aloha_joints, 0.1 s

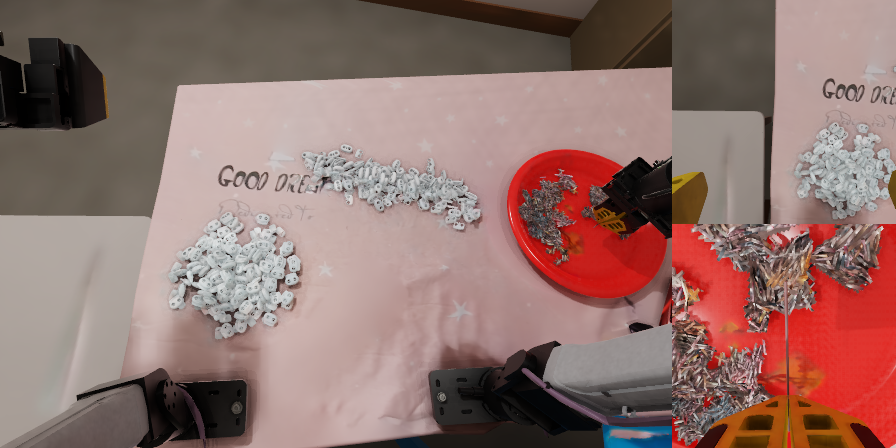R joints -40 102 70 -59 0 18, 242 -428 68, -1 0 -100, -84 -54 0, 0. L joints 12 79 98 -83 6 11, 280 272 306, 44 -2 -90, -1 -100 2, 94. Camera 61 25 570, 35 -5 -94, -5 -100 4
[0.210, 1.371, 1.704, -1.456, 0.113, 0.194, 1.00, -0.691, 1.780, 1.225, -1.022, 0.001, 0.319, 0.00]

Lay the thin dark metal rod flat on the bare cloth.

[0.210, 1.371, 1.704, -1.456, 0.113, 0.194, 1.00, -0.602, 1.633, 1.115, -1.063, -0.003, 0.414, 0.00]
